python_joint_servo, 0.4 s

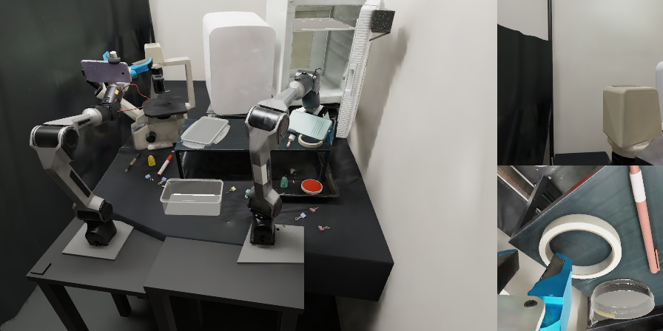R joints -27 81 -78 -5 67 -35, 316 -491 186, 34 -27 -90, 59 81 -1, 39. L joints -5 81 -57 -5 -40 145, 517 261 421, 92 -5 39, -4 -100 -2, 135. Camera -714 -240 786, 81 2 -58, 3 -100 1
right.servo_j([-0.470, 1.413, -1.359, -0.089, 1.177, -0.615])
right.gripper.move(0.039)
left.servo_j([-0.081, 1.418, -0.998, -0.079, -0.690, 2.537])
left.gripper.move(0.135)

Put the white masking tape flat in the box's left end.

right.servo_j([-0.468, 1.417, -1.287, -0.074, 1.110, -0.605])
right.gripper.move(0.034)
